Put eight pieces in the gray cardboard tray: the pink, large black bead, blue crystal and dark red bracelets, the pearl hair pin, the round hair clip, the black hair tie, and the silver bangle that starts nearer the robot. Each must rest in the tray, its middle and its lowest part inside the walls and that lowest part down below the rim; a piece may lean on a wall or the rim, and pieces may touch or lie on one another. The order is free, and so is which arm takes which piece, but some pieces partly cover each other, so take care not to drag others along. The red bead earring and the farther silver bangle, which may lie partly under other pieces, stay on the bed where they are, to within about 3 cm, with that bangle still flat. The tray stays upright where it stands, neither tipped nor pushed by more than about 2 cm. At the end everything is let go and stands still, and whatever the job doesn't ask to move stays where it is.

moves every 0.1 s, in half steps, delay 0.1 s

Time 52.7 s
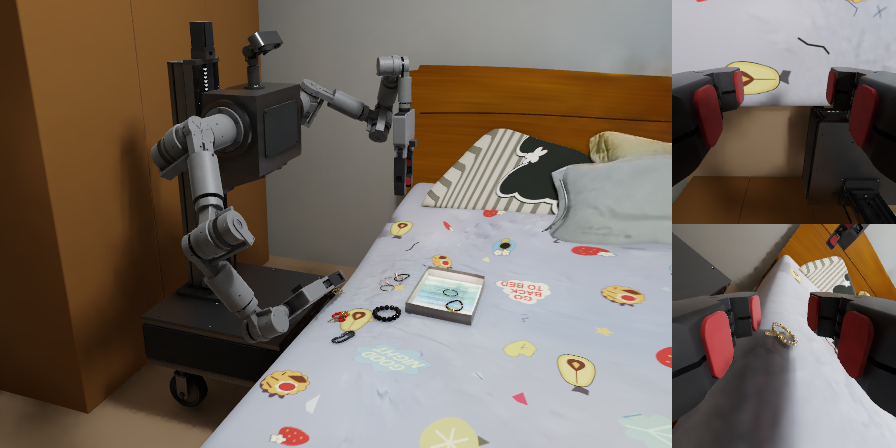C520 R494710680546513588570433474064e418632572 L562661788503600496465497407106e544599836 E500558

hold
R500500500500500500512
hold
R500500500500500500506
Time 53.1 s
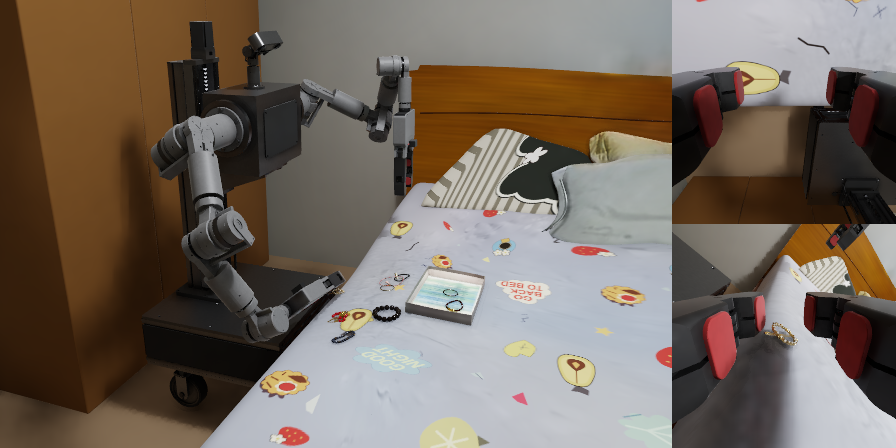C520 R494710680546513588570433474065e418632572 L562661788503600496465497407106e544599836 E500558

hold
hold
R500500500500500500509
hold
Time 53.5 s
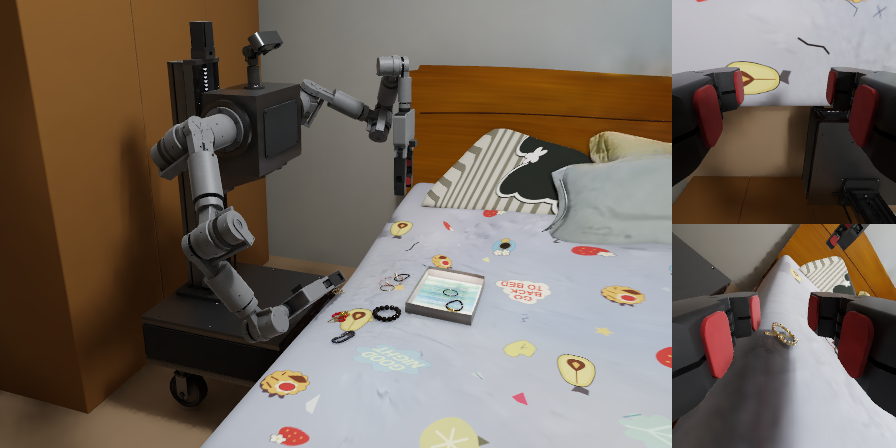C520 R494710680546513588570433474065e418632572 L562661788503600496465497407106e544599836 E500558

hold
R500500500500500500511
hold
R500500500500500500506
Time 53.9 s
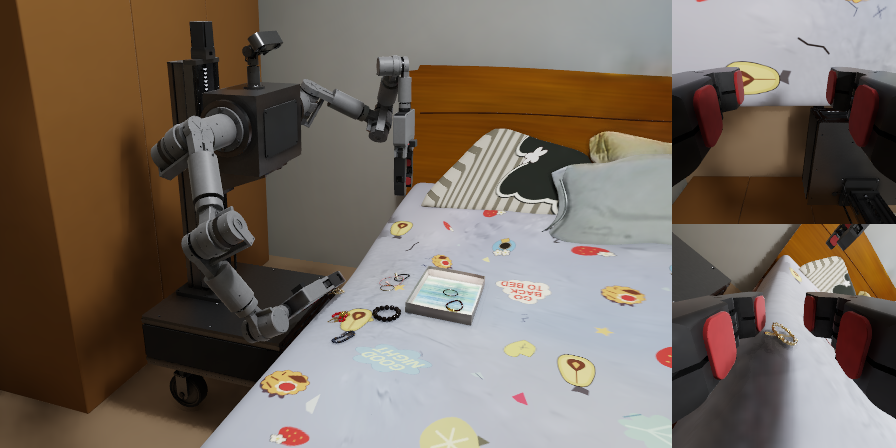C520 R494710680546513588570433474065e418632572 L562661788503600496465497407106e544599836 E500558

hold
hold
R500500500500500500510
hold
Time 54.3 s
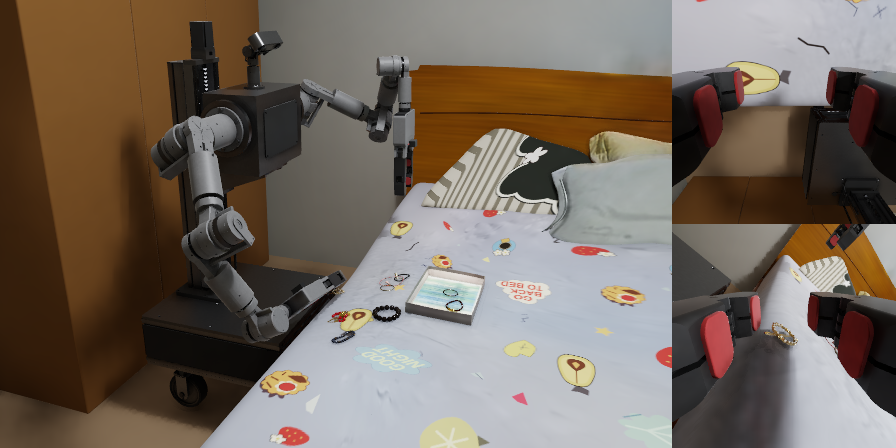C520 R494710680546513588570433474064e418632572 L562661788503600496465497407106e544599836 E500558

hold
R500500500500500500512
hold
R500500500500500500506
